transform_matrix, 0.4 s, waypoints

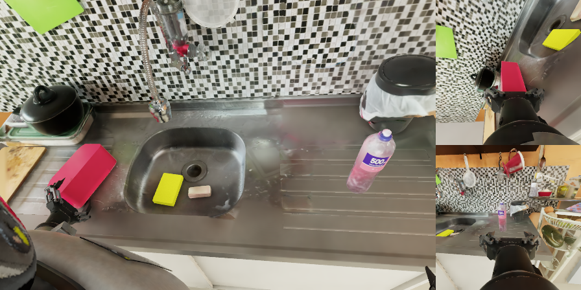R 303 -463 173, 89 37 -28, 37 -93 -2, 102. L 222 449 48, 79 48 -38, -11 -51 -86, 102. Camera 60 -189 704, 53 34 -78, 39 -91 -13
right matrix: 0.272 0.374 0.887 0.303 0.085 -0.927 0.365 -0.463 0.958 -0.024 -0.284 0.173; gripper: 0.102
left matrix: 0.608 -0.105 0.787 0.222 -0.713 -0.508 0.483 0.449 0.349 -0.855 -0.384 0.048; gripper: 0.102

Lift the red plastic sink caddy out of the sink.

left matrix: 0.637 -0.074 0.768 0.244 -0.686 -0.510 0.519 0.459 0.353 -0.857 -0.376 0.047
